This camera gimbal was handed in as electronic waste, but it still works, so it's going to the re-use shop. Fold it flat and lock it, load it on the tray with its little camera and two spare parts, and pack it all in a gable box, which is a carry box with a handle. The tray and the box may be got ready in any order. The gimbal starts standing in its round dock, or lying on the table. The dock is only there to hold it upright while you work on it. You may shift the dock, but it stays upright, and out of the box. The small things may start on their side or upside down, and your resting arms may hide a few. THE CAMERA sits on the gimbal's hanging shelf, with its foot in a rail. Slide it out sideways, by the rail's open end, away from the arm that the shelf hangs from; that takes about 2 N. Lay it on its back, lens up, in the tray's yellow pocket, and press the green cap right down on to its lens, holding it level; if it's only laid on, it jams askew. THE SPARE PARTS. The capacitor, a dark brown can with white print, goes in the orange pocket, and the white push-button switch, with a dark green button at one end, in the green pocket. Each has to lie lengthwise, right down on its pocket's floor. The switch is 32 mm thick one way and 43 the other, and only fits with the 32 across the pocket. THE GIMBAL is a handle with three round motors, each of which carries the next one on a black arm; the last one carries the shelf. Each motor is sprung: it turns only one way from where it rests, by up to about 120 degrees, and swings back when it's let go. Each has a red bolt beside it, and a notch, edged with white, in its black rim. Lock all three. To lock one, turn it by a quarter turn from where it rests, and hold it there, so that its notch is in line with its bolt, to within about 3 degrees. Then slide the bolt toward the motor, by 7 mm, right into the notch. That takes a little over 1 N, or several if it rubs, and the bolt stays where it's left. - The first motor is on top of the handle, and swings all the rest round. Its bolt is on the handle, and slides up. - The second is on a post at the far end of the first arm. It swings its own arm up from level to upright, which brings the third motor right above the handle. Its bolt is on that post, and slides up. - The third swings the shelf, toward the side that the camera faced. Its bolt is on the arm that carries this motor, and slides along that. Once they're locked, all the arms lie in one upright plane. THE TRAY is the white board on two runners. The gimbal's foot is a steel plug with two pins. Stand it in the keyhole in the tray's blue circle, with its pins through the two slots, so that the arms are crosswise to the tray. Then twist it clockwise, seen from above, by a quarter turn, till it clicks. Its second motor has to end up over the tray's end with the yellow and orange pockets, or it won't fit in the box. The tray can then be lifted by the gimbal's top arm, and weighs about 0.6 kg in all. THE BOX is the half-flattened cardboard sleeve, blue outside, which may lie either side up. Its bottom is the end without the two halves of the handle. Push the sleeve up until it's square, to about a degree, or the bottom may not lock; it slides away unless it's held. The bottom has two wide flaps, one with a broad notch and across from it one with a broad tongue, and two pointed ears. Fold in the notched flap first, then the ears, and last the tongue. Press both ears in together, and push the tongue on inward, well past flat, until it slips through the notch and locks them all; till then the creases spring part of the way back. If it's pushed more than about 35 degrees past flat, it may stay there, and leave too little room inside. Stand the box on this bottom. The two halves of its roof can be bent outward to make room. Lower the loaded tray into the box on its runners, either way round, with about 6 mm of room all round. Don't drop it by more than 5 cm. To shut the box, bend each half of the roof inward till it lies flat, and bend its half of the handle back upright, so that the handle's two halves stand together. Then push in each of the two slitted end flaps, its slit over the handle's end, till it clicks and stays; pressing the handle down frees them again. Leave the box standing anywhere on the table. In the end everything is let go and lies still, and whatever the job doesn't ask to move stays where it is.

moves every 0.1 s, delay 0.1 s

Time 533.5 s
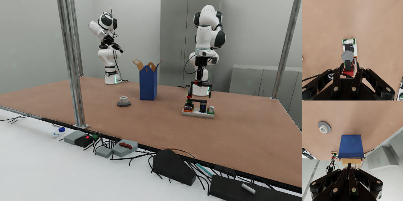C519 R439523649576564490513500599000e380453773 L582568535500600501465501406050e615456642

L501500502
L501499501
L501498501
L501498501
L501498501
L500498501
L500498501
L500498501
L501498501
L501498501
L501498502
L501498502
L500498502
L500498502
L501498502
L501498501
L501498501
L501498501
L501498502
L501498502500500500460
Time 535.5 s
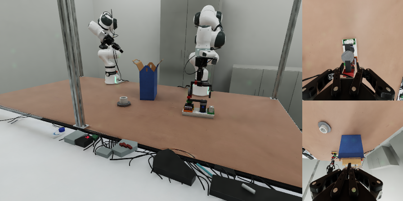C519 R439523649576564490513500599000e380453773 L582569536500600500465500406050e615456642

L501498502500500500460
L501498502500500500460
L501498502500500500466
L501498502500500500480
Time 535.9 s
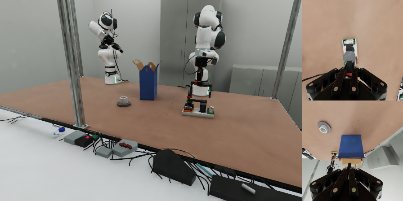C519 R439523649576564490513500599000e380453773 L582569536500600500465500406019e615456642

L501498502500500500481
L501498502500500500481
L501498502
L501498502
L501498502
L500498501
L500498501
hold
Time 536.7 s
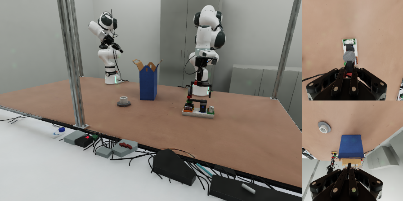C519 R439523649576564490513500599000e380453773 L582569536500600500465500406019e615456643

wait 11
L500479500
L500459500
L500441500
L499429498
L498425496499504500490
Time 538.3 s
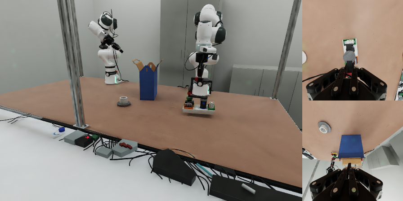C519 R439523649576564490513500599000e380453773 L583560537500600501465501406019e616455646

L497427495499508500490
L495431497500513500490
L493434498500516501490
L488437503500518501490
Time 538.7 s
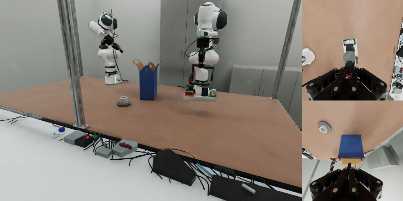C519 R439523649576564490513500599000e380453773 L583538538501600500460500408019e618454653

L484438507500518501490
L477442515500518501490
L472444521501519501490
L467448526501519501490
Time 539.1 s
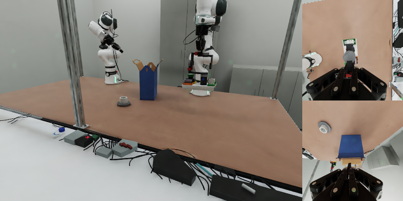C519 R439523649576564490513500599000e380453773 L581522542501600500449500414019e619454656

L465451528501519501490
L463453529500519501490
L463454530500519502490
L462454530501519502490
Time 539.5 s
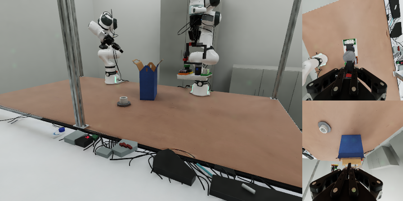C519 R439523649576564490513500599000e380453773 L571506554502600499435501424019e620454661

L462453530501519503490
L461453530502519503490
L460453530502520503490
L458454531502520504490
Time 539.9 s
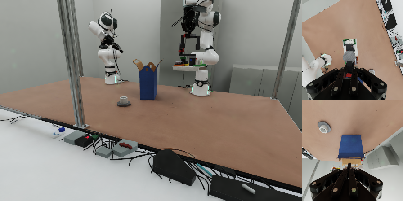C519 R439523649576564490513500599000e380453773 L563493565504600498424502435019e620454664

L456454531502520504490
L456461530503519504490
L457467529503518504490
L460475523504516504490
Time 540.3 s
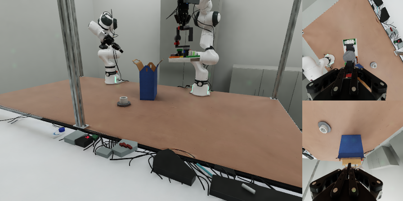C519 R439523649576564490513500599000e380453773 L555480577504600497416501446019e619454665

L458482522504516504490
L456487523504516504490
L457490521505515504490
L455494524505516503490
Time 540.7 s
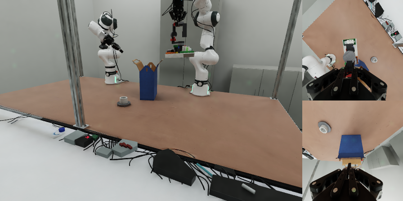C519 R439523649576564490513500599000e380453773 L548475586503600496410501456019e619454665

L454496526505516503490
L455497524505515503490
L454498526505515503490
L453498528505516503490
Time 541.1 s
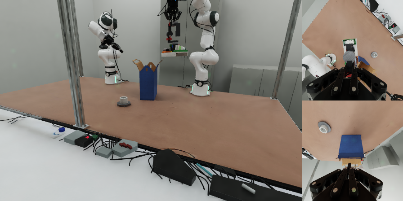C519 R439523649576564490513500599000e380453773 L540474595503600496406502465019e618454666

L455498526506515503490
L454498528506515503490
L454498529506515503490
L455498527506514503490
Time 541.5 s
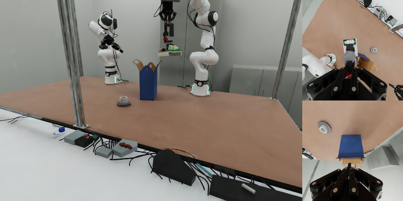C519 R439523649576564490513500599000e380453773 L531474606503600495403502477019e617454666

L454498529506514503490
L453498531506514503490
L454497529507513503490
L453497531507513503490
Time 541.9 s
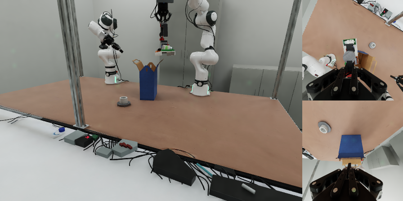C519 R439523649576564490513500599000e380453773 L523474616503600494401502488019e615454666

L452497532507513503490
L454498529507512503490
L454498531507513502490
L453498531507513502490
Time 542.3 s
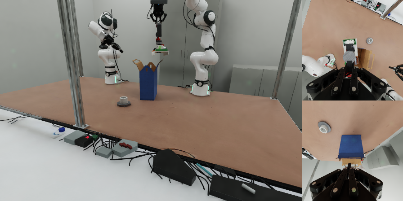C519 R439523649576564490513500599000e380453773 L515474626502600494400502498019e612454664

L455497529507512502490
L455499529506513501490
L454502528505513501490
L457503524505512501490
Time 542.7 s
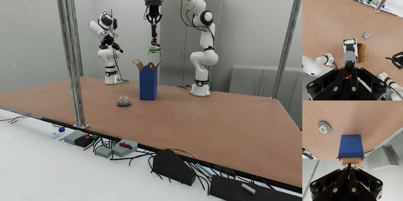C519 R439523649576564490513500599000e380453773 L506474637501600496400501509019e608455661

L462511517505510501490
L468517510505507501490
L473515502504505501490
L476518497503503502490
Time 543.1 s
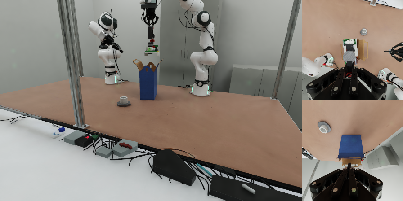C519 R439523649576564490513500599000e380453773 L500477644502600497401503517019e604455659

L479519496503503503490
L481520496503502503490
L484516497503502503490
L487513497503502503490
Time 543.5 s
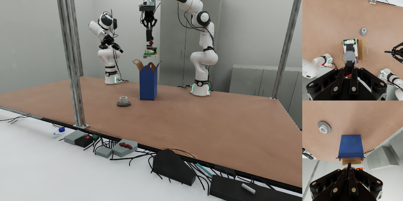C519 R439523649576564490513500599000e380453773 L498482644503600498402503517019e603455659

L489510498503502503490
L490509498503502504490
L490509498503502504490
L491510498503502504490
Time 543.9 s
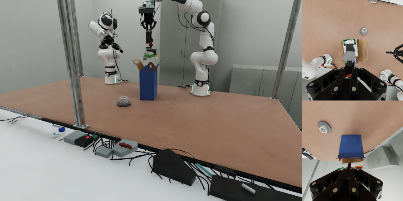C519 R439523649576564490513500599000e380453773 L497486644504600497402504517019e604455659

L491509498504503504490
L491506498504503504490
L490503498505503504490
L490501499505503504490
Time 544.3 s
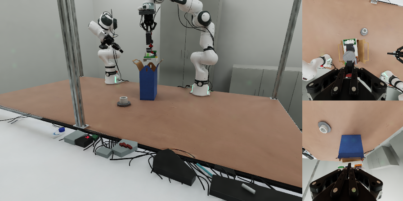C519 R439523649576564490513500599000e380453773 L497488644504600496401504516019e605455661

L490500499505504504490
L489500500505504504490
L489500500505504504490
L489500500505504504490
L489500500505504504490
L489500500505504504490
L491500499505503503490
